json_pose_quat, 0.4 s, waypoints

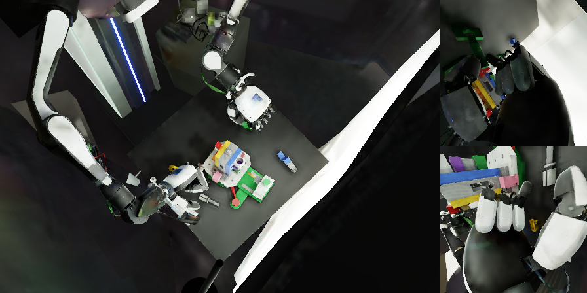R 522 -187 43, 24 8 -97, 34 -94 1, 43, tips 36 107 70, 39 40 77, 22 74 5, 36 74 -9, 47 74 -25. L 456 76 61, 25 -61 -75, 94 34 5, 12, tips 43 -90 72, 42 -49 75, 28 -73 16, 41 -70 3, 56 -67 -11. Camera 691 -271 1244, -19 19 -96, 70 71 0
{"right": {"position": [0.522, -0.187, 0.043], "rotation": [0.020, -0.977, -0.172, -0.127], "gripper": 0.043, "thumb": [0.036, 0.107, 0.070], "index": [0.039, 0.040, 0.077], "middle": [0.022, 0.074, 0.005], "ring": [0.036, 0.074, -0.009], "little": [0.047, 0.074, -0.025]}, "left": {"position": [0.456, 0.076, 0.061], "rotation": [0.299, 0.546, 0.761, -0.184], "gripper": 0.012, "thumb": [0.043, -0.090, 0.072], "index": [0.042, -0.049, 0.075], "middle": [0.028, -0.073, 0.016], "ring": [0.041, -0.070, 0.003], "little": [0.056, -0.067, -0.011]}}

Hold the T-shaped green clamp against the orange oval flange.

{"right": {"rotation": [0.020, -0.977, -0.173, -0.127], "gripper": 0.040, "thumb": [0.036, 0.108, 0.071], "index": [0.039, 0.039, 0.077]}, "left": {"position": [0.463, 0.089, 0.064], "rotation": [0.330, 0.476, 0.787, -0.212], "gripper": 0.000, "thumb": [0.043, -0.091, 0.073], "index": [0.042, -0.048, 0.075]}}
